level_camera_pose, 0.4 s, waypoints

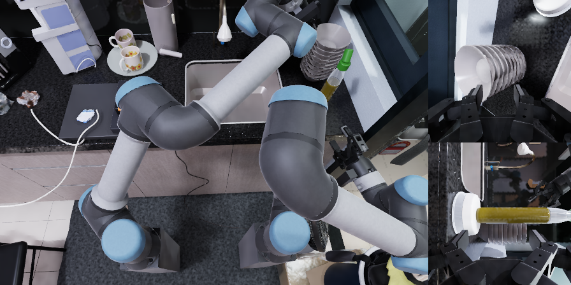R 424 732 424, -31 2 95, -1 -100 2, 85. L 324 578 752, 59 79 18, -75 62 -23, 44. Camera 835, 1 88 48, 100 -1 0
R606683356469502595499400502085 L581644438559579518425562477044

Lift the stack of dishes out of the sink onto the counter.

done
